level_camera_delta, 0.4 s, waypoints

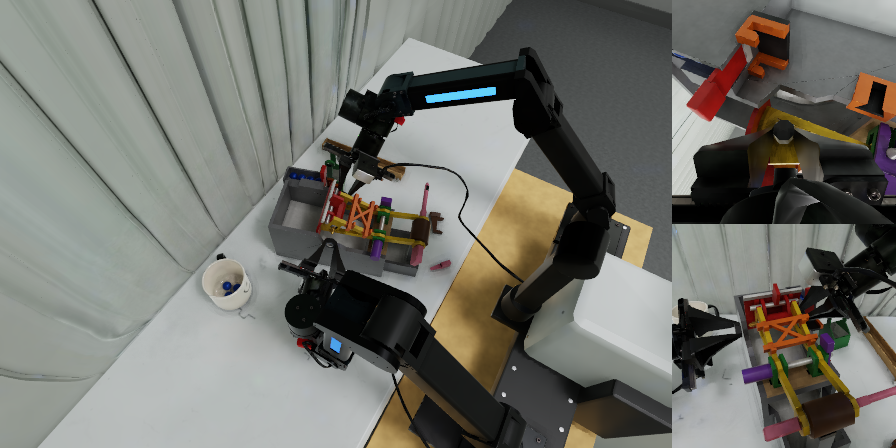R 10 723 517, -44 66 -60, 89 40 -21, 20. L -22 732 386, 22 1 97, 90 37 -21, 23. Camera 874, -1 86 52, 100 1 0

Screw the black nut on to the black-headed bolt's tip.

R500500500500500500480 L502496505501501501477
